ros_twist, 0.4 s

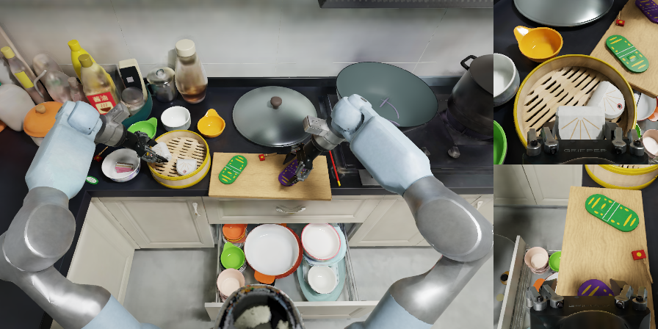R 534 -110 88, -2 47 -88, 100 5 0, 80. L 611 300 93, 26 -49 -83, -88 -47 0, 66. Camera 2 18 891, 58 0 -82, 0 -100 0

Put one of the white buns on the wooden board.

right_twist: {linear: {x: 0.000, y: 0.000, z: 0.000}, angular: {x: 0.00, y: 0.00, z: 0.00}}
right_gripper: {position: 0.080}
left_twist: {linear: {x: -0.032, y: -0.114, z: -0.001}, angular: {x: 0.00, y: 0.01, z: -0.17}}
left_gripper: {position: 0.025}
